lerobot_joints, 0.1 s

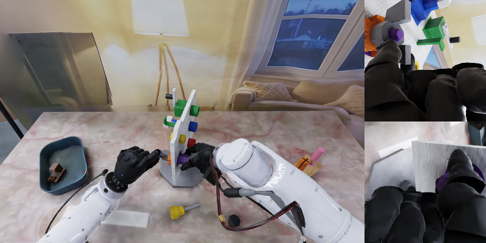R joints -62 -53 42 -103 16 48 8, 455 -12 176, 2 97 -22, -60 19 78, 9, tips 3 -133 174, -12 -169 182, -18 -134 104, -4 -136 98, 14 -135 95. L joints 73 -70 -56 -54 92 -8 86, 455 60 201, 22 -96 -19, 36 -10 93, 7, tips 20 144 189, 16 162 177, 1 131 108, 14 131 99, 30 132 94. Camera 91 -13 720, 71 0 -71, 1 -100 0
{"right_j1.pos": -61.9, "right_j2.pos": -53.3, "right_j3.pos": 42.0, "right_j4.pos": -102.6, "right_j5.pos": 16.2, "right_j6.pos": 47.6, "right_j7.pos": 8.1, "right_grip.pos": 9, "right_thumb_x.pos": 3.2, "right_thumb_y.pos": -133.4, "right_thumb_z.pos": 173.7, "right_index_x.pos": -12.2, "right_index_y.pos": -169.4, "right_index_z.pos": 181.5, "right_middle_x.pos": -17.8, "right_middle_y.pos": -134.2, "right_middle_z.pos": 104.3, "right_ring_x.pos": -4.0, "right_ring_y.pos": -136.0, "right_ring_z.pos": 98.0, "right_little_x.pos": 13.6, "right_little_y.pos": -134.6, "right_little_z.pos": 95.3, "left_j1.pos": 73.2, "left_j2.pos": -70.0, "left_j3.pos": -56.1, "left_j4.pos": -54.4, "left_j5.pos": 92.0, "left_j6.pos": -7.5, "left_j7.pos": 86.0, "left_grip.pos": 7, "left_thumb_x.pos": 19.7, "left_thumb_y.pos": 143.9, "left_thumb_z.pos": 189.0, "left_index_x.pos": 15.9, "left_index_y.pos": 162.0, "left_index_z.pos": 176.5, "left_middle_x.pos": 0.8, "left_middle_y.pos": 130.7, "left_middle_z.pos": 108.3, "left_ring_x.pos": 13.9, "left_ring_y.pos": 130.8, "left_ring_z.pos": 98.7, "left_little_x.pos": 30.1, "left_little_y.pos": 131.7, "left_little_z.pos": 94.1}

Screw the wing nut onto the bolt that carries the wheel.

{"right_j1.pos": -60.1, "right_j2.pos": -54.0, "right_j3.pos": 42.3, "right_j4.pos": -100.3, "right_j5.pos": 18.8, "right_j6.pos": 49.0, "right_j7.pos": 12.1, "right_grip.pos": 0, "right_thumb_x.pos": 3.2, "right_thumb_y.pos": -133.4, "right_thumb_z.pos": 173.7, "right_index_x.pos": -12.5, "right_index_y.pos": -169.8, "right_index_z.pos": 181.8, "right_middle_x.pos": -17.9, "right_middle_y.pos": -134.2, "right_middle_z.pos": 104.3, "right_ring_x.pos": -4.0, "right_ring_y.pos": -136.0, "right_ring_z.pos": 98.0, "right_little_x.pos": 13.6, "right_little_y.pos": -134.6, "right_little_z.pos": 95.3, "left_j1.pos": 73.2, "left_j2.pos": -70.0, "left_j3.pos": -56.1, "left_j4.pos": -54.4, "left_j5.pos": 92.0, "left_j6.pos": -7.5, "left_j7.pos": 86.0, "left_grip.pos": 0, "left_thumb_x.pos": 20.1, "left_thumb_y.pos": 144.5, "left_thumb_z.pos": 188.6, "left_index_x.pos": 15.9, "left_index_y.pos": 162.0, "left_index_z.pos": 176.5, "left_middle_x.pos": 0.8, "left_middle_y.pos": 130.7, "left_middle_z.pos": 108.3, "left_ring_x.pos": 13.9, "left_ring_y.pos": 130.8, "left_ring_z.pos": 98.7, "left_little_x.pos": 30.1, "left_little_y.pos": 131.7, "left_little_z.pos": 94.0}
